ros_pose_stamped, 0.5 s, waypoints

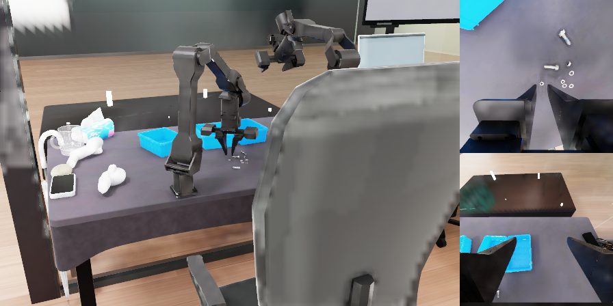R 354 -235 270, 75 -1 -66, -3 -100 -1, 85. L 178 16 31, -1 1 -100, -58 -81 0, 18. Camera -1027 516 521, 86 -36 -35, -38 -92 0
right_pose: {position: {x: 0.3542, y: -0.2352, z: 0.2698}, orientation: {x: -0.912, y: 0.016, z: -0.411, w: 0.000}}
right_gripper: {position: 0.0854}
left_pose: {position: {x: 0.1781, y: 0.0161, z: 0.0314}, orientation: {x: -0.952, y: 0.307, z: 0.004, w: 0.002}}
left_gripper: {position: 0.0179}

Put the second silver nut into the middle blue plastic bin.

right_pose: {position: {x: 0.3541, y: -0.2350, z: 0.2698}, orientation: {x: -0.911, y: 0.016, z: -0.412, w: 0.000}}
left_pose: {position: {x: 0.1776, y: 0.0160, z: 0.0130}, orientation: {x: -0.940, y: 0.340, z: 0.003, w: 0.000}}
left_gripper: {position: 0.0187}
